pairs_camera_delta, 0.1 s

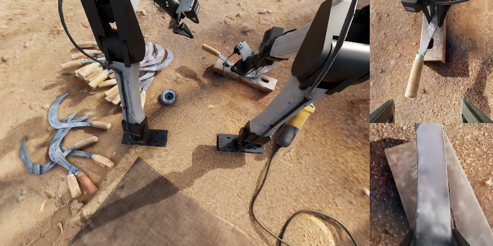R 268 -299 638, -35 -22 91, 76 -64 14, 30. L 36 -396 492, 75 23 62, -36 93 10, 60. Camera 601, -4 -29 -96

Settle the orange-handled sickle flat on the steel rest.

R: position x=+0 y=+13 z=+11 rotation rx=-2.6 ry=-0.7 rz=+1.3 grip=-30 | L: position x=+0 y=+1 z=+2 rotation rx=-0.2 ry=+0.0 rz=-0.1 grip=+1
